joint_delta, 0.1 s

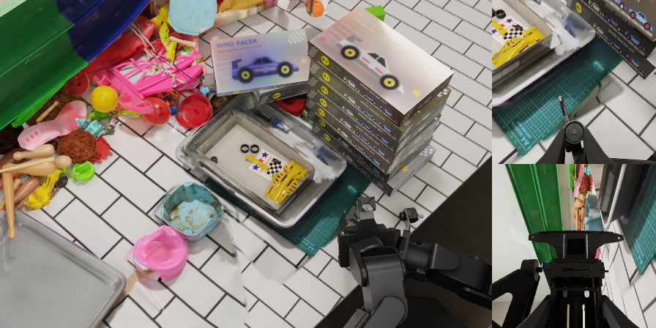R joints 23 2 23 -108 -83 3 8, 302 -8 84, 87 49 -1, 0 -1 -100, 35. L joints 25 -24 -74 125 16 46 -61, 322 -9 125, 64 -46 -62, -58 -81 1, 13. Camera 122 459 1151, 38 -34 -86, -67 -74 0

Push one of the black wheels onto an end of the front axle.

R500500500500500501500465 L497498499492502499501487
